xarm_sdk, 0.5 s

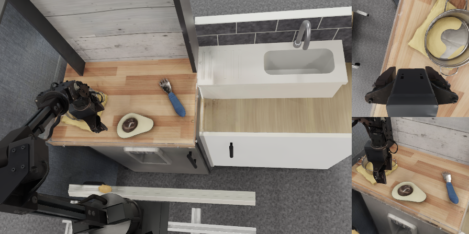R 234 81 56, -2 1 -100, 95 32 -2, 51. Camera 5 -252 700, 34 20 -92, 8 -98 -18
arm.set_servo_cartesian([233.6, 81.3, 55.7, -178.9, -0.8, 108.9])
arm.set_gripper_position(843)

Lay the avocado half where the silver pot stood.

arm.set_servo_cartesian([234.0, -47.7, 59.4, -179.7, -0.3, 95.5])
arm.set_gripper_position(845)
